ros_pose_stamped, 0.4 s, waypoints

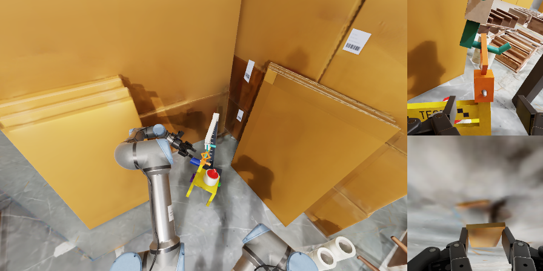R -263 0 43, 17 -68 -71, 97 25 0, 40. L 672 105 625, -36 -85 -37, -92 27 28, 68. Camera -73 52 1576, 70 -1 -72, 0 -100 2
right_pose: {position: {x: -0.2632, y: 0.0002, z: 0.0427}, orientation: {x: 0.567, y: 0.731, z: -0.233, w: 0.300}}
right_gripper: {position: 0.0400}
left_pose: {position: {x: 0.6722, y: 0.1049, z: 0.6247}, orientation: {x: 0.558, y: -0.613, z: 0.233, w: 0.509}}
left_gripper: {position: 0.0678}

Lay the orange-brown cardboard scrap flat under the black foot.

right_pose: {position: {x: -0.2432, y: -0.0398, z: 0.0727}, orientation: {x: 0.684, y: 0.647, z: -0.300, w: 0.155}}
right_gripper: {position: 0.0000}
left_pose: {position: {x: 0.6721, y: 0.1042, z: 0.6243}, orientation: {x: 0.557, y: -0.614, z: 0.233, w: 0.508}}
left_gripper: {position: 0.0682}
